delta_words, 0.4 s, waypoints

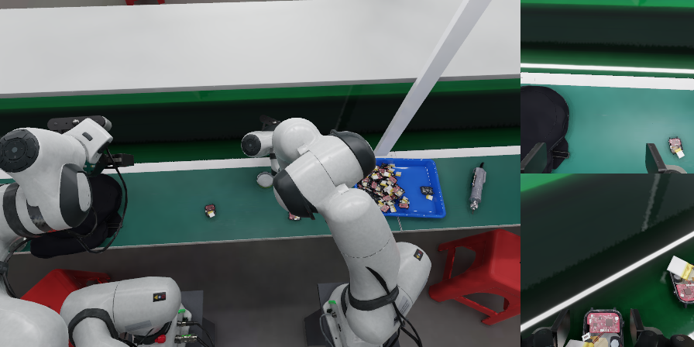R 78 1096 752, 29 77 57, 89 1 -46, 60. L -389 727 425, -4 89 46, 100 0 9, 90. Camera 1113, 1 88 48, 100 -1 0

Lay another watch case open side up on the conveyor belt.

R left 3 up 55 near 49 tipnear 3 cw 7 tipleft 1 open 2
